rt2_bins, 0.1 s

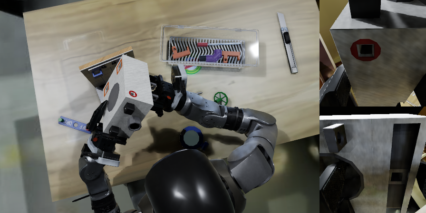R 271 -2 251, 55 66 51, 80 -23 -55, 74. L 236 48 254, 45 -73 51, -56 -68 -48, 60. Camera 100 19 931, 15 -8 -99, -46 -89 0

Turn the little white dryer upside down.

0 127 127 127 129 128 128 23 128 128 128 128 128 128 197
